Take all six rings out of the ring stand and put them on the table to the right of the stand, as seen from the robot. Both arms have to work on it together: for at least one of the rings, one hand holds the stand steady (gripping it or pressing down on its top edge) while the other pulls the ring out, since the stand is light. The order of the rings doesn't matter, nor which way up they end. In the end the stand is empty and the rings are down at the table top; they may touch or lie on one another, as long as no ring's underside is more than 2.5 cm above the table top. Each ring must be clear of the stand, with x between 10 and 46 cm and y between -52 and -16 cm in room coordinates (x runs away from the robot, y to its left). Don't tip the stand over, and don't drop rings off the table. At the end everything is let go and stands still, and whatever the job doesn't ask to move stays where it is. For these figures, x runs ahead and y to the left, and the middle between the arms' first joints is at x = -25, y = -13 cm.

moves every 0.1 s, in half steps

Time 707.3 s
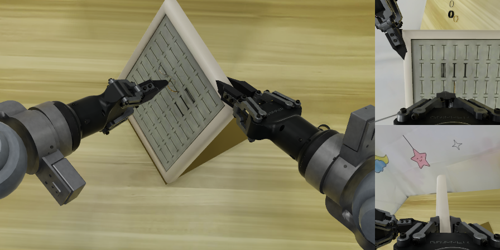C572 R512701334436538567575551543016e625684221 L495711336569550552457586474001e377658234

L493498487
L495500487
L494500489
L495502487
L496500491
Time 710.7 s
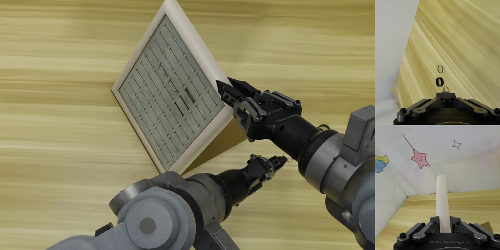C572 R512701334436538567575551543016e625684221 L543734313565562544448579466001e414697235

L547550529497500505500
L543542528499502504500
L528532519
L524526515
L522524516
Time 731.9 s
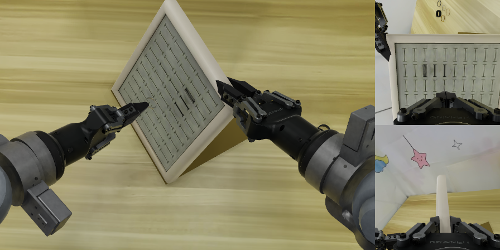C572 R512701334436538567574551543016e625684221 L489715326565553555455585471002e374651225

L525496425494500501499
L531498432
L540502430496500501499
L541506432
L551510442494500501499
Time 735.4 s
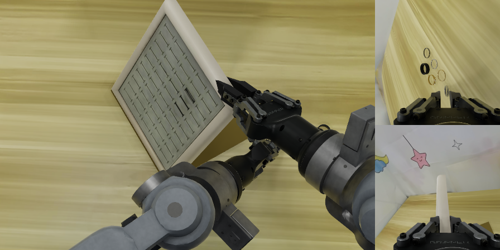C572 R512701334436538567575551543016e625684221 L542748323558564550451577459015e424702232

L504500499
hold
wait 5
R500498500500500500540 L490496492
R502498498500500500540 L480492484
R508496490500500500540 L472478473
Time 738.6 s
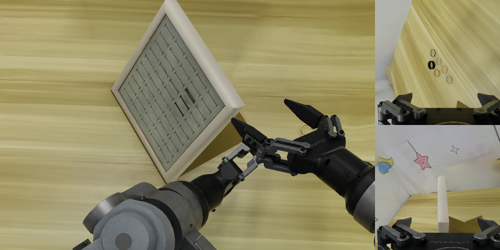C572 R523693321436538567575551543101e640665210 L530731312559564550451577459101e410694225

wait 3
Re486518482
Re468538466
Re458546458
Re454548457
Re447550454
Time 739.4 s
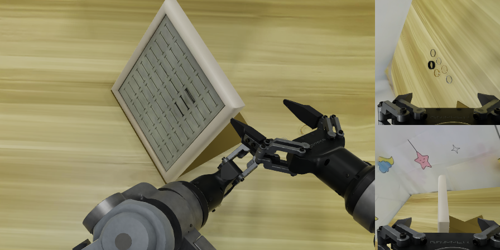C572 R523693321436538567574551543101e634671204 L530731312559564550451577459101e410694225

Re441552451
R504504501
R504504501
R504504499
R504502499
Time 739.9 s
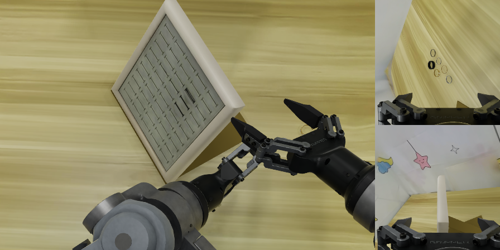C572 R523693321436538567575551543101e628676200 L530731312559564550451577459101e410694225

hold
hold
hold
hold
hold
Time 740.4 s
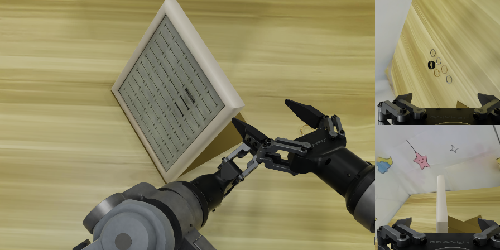C572 R524694321436538567575551543101e627677199 L530731312559564550451577459101e410694225

hold
hold
hold
hold
hold
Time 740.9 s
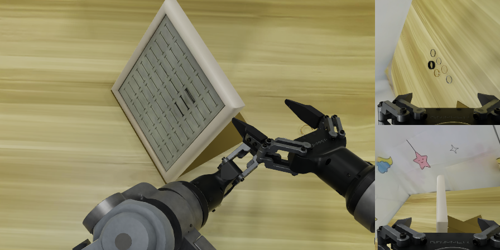C572 R524694321436538567575551543101e627677199 L530731312559564550451577459101e410694225

hold
hold
hold
hold
hold
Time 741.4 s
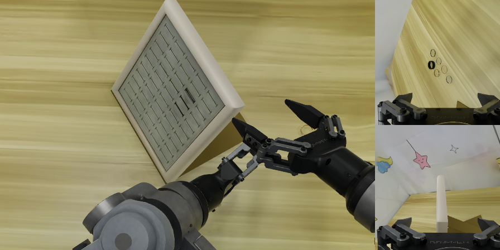C572 R524694321436538567575551543101e627677199 L530731312559564550451577459101e410694225

done
